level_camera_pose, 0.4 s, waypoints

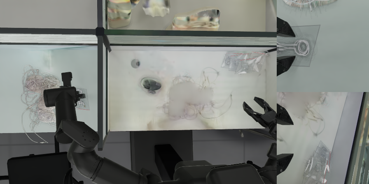R 682 991 -66, -27 71 65, 92 1 38, 64. L -289 1137 -50, 1 100 -5, 99 0 14, 44. Camera 1162, 6 100 -2, 100 -6 0
R671748233473571565592501538064 L428784238501600495599500514044

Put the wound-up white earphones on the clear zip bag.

L428775237501600495599499514055
